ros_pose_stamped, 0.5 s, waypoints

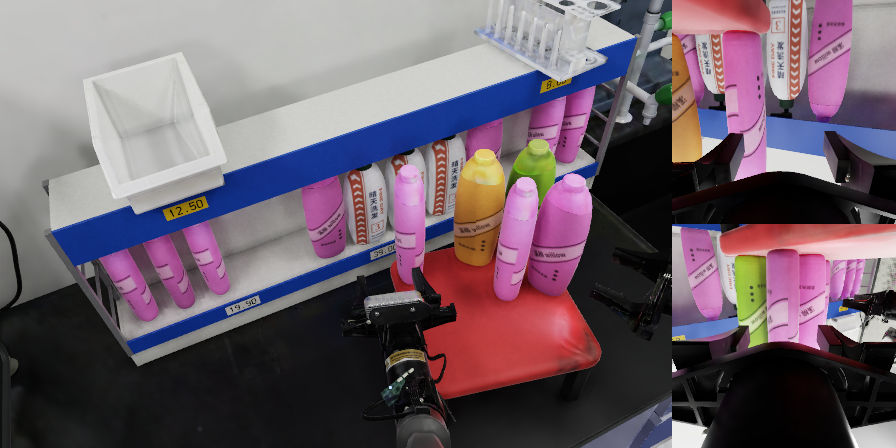R 233 -152 235, 86 51 -2, -51 86 0, 71. L 368 143 248, 95 -32 1, 32 95 -1, 71. Camera -99 369 905, 67 -22 -71, -41 -91 -10
right_pose: {position: {x: 0.2332, y: -0.1524, z: 0.2350}, orientation: {x: -0.188, y: 0.690, z: 0.184, w: 0.675}}
right_gripper: {position: 0.0708}
left_pose: {position: {x: 0.3679, y: 0.1434, z: 0.2479}, orientation: {x: 0.111, y: 0.696, z: -0.116, w: 0.700}}
left_gripper: {position: 0.0712}

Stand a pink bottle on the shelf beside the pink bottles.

right_pose: {position: {x: 0.2332, y: -0.1523, z: 0.2345}, orientation: {x: -0.189, y: 0.690, z: 0.184, w: 0.674}}
right_gripper: {position: 0.0719}
left_pose: {position: {x: 0.3643, y: 0.1143, z: 0.2307}, orientation: {x: 0.136, y: 0.708, z: -0.132, w: 0.680}}
left_gripper: {position: 0.0721}
